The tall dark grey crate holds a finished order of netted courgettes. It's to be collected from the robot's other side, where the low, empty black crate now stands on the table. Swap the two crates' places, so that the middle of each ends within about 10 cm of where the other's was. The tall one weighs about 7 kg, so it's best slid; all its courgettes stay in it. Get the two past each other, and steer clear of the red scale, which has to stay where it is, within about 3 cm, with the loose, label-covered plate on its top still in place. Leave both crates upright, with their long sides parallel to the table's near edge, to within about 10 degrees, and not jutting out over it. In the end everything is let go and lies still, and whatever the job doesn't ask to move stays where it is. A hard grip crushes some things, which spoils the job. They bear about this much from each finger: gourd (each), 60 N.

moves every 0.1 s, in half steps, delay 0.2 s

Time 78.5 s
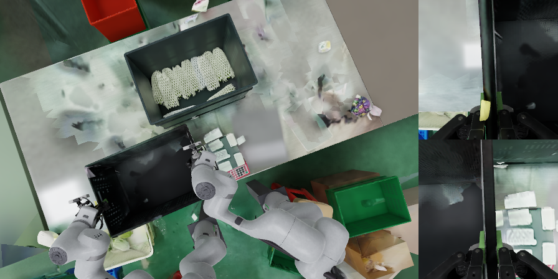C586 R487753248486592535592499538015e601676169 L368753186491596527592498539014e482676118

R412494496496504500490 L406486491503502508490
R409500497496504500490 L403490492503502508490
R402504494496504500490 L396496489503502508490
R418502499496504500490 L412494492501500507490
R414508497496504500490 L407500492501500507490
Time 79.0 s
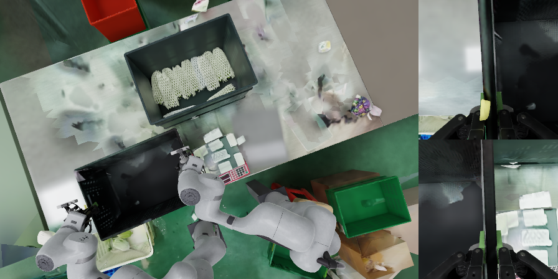C586 R474754243486592536592499538015e595678178 L354754181490595530593498538014e475678125

R410512500496506500490 L405504493501502507490
R403514497496506498490 L397508492503502508490
R419512500496506500490 L413504494501502507490e437534529
R415518500496506500490 L408508495501502507490e434538526
R413522503497506501490 L407512498503502508490
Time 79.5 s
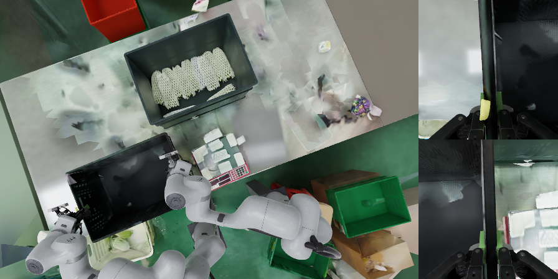C586 R461758238486593535592499538015e586683186 L340759177489594532593498538015e465682132

R405524502498506499490 L399518497506502507490
R421518505498506499490 L416512498504502506490
R418526508498506499490 L411518503504502506490
R416532513498506499490 L409520508504502506490
R408536514498508499490 L401524511506504507490
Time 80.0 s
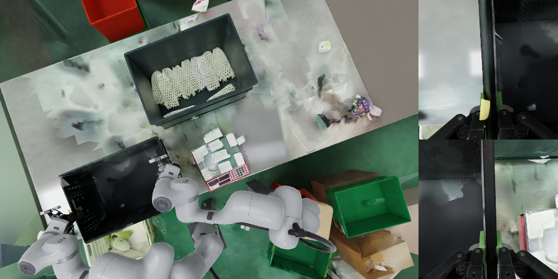C586 R448764233487593535593499538015e575691192 L328765173488594533593499537015e454689136

R424528515497508501490 L416516511504504506490
R425540526497506501490 L419526521502504505490
R428550538498506499490 L422536533502502505490
R427556551500506500490 L422544544502502505490
R442542547500506500490 L437532538
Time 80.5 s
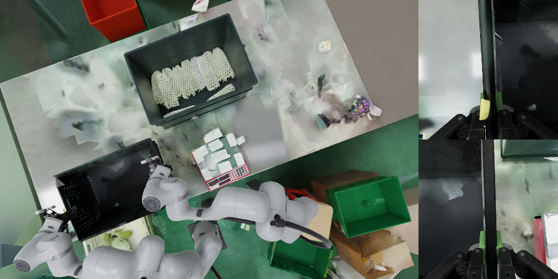C586 R437772232487593534593500537015e564700194 L315772173488593534593499536015e443699138

R450552550 L443542540
R455558557 L450548544
R460554557 L457544544
R466560553 L462548538
R469564545 L466552529
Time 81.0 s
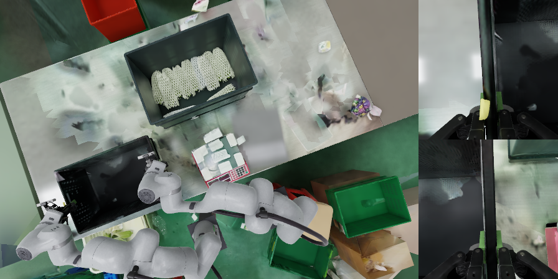C586 R430782237488593534593500536015e556710196 L308783179488593535594499535015e435709141

R473554536 L472540518502498505490
R478540530 L477526512502498505490
R480524526 L479512508504498506490
R481516522 L481508505502498505490
R483518523 L481512503
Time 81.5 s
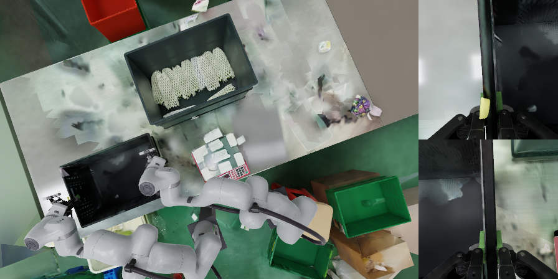C586 R427793240488594533593499536015e553717198 L306793182489593535594499535015e431715143

R483522523 L483516504
R483522523504502502540 L483516504502498505540
R484522521504502502540 L483516504502498505540
R484522521504502502540 L483516504502498505540
R484522521502502501529 L489518500501498503529
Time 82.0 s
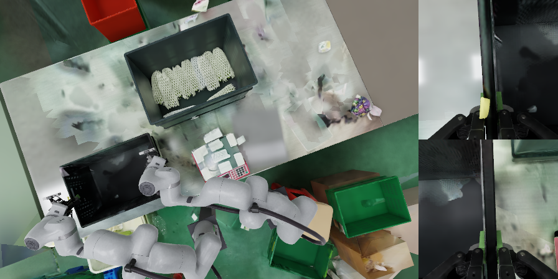C586 R427793240488594533593499536021e552717198 L305793183488593535594499535020e431715143

R486522527501504503516 L493520497500498500516
R489522530 L495518496
R490522528 L497514497
R490516518 L496506498
R492506508
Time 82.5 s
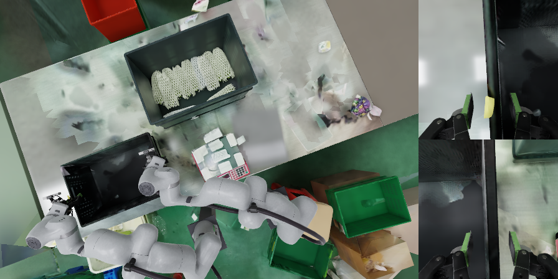C586 R426795241488593534593499535055e552718198 L304795183486593535594501535055e431716143

R496496500 L497496501
R500490496 L499494502
R501490494 L499496502
R502494495
R506484496 L500486500
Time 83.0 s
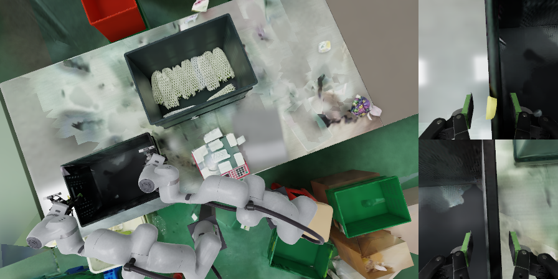C586 R425796243487593534594500534055e550721198 L303795183486593535593501536055e430717143

R508470497 L501474498
R511434496503500499500 L503436497503500499500
R513400495 L509404495
R525370502 L521374503
R533356510502498495500 L530354511503498497500
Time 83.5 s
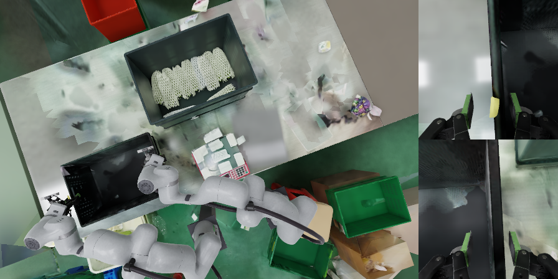C586 R423792243486593535594502534055e550720198 L302791184485592536594502535055e430716142

R540360524500496496500 L538358523
R543374532498496495500 L543368532500494496500
R539410530496496494500 L541404527495494496500
R534440526496496494500 L535436520493494495500
R524474510493496495500 L526470505492494494500
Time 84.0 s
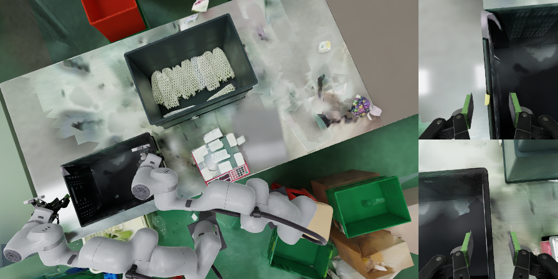C586 R426766248485590540594501533055e553714195 L304766189484589542594501533055e433710140

R518494499493496495500 L521492492490494493500
R516502494492496494500 L515502485489494495500
R517504492492494494500 L514502482489494495500
R516502494492494494500 L514502482489494495500
R516502494493494495500 L514502482489494495500
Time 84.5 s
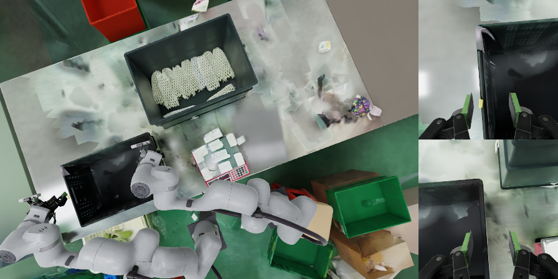C586 R428760251485590541595501533055e554713195 L306760193484589543594501533055e435709141

R514500498495496496500 L512500488493494497500
R512496497 L511496494495496498500
R510496498 L510496498
R506498496 L508498497
R503500497 L505500498
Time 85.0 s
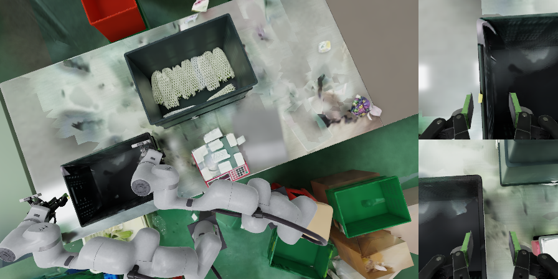C586 R429761251486592537594500535055e554713196 L307760191485591538594501535055e435708141

R503504499 L503504497
R503504499 L503504497
L503504499
hold
hold
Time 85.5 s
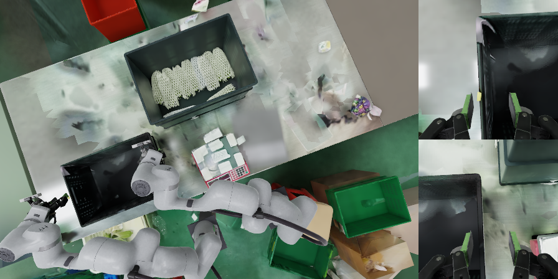C586 R430761250487592537594499535055e555712196 L308760190485591538593501536055e436708141

hold
hold
hold
hold
hold
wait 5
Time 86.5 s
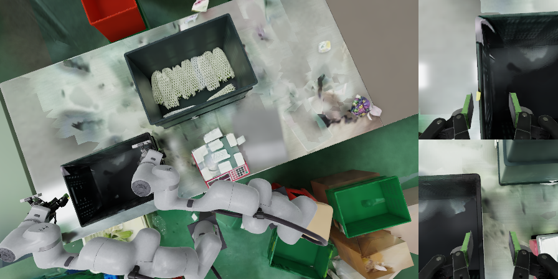C586 R430761250487592537594499535055e555711196 L308760190485591538593500536055e436707142

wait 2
R508498506 L508496506
R519494513 L519492513
R542484529 L540484528
R563476541 L562476543
R564474539 L564476539
R574474541503498497500 L572476540
